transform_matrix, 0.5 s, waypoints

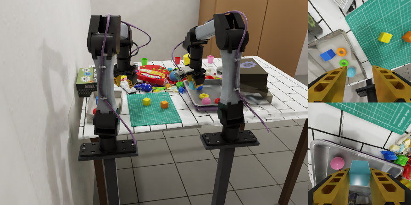R 332 -174 92, 4 0 -100, 94 35 4, 34. L 315 155 116, 5 -1 -100, -45 -89 -2, 50. Camera -756 165 603, 87 -12 -48, -13 -99 0
right matrix: -0.346 0.937 0.042 0.332 0.938 0.346 -0.002 -0.174 -0.016 0.039 -0.999 0.092; gripper: 0.034
left matrix: 0.891 -0.451 0.047 0.315 -0.451 -0.892 -0.006 0.155 0.045 -0.015 -0.999 0.116; gripper: 0.050

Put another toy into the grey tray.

right matrix: 0.060 0.996 0.059 0.410 0.998 -0.059 -0.014 -0.302 -0.011 0.060 -0.998 0.077; gripper: 0.000
left matrix: 0.752 -0.660 0.009 0.328 -0.660 -0.752 0.002 0.059 0.006 -0.007 -1.000 0.106
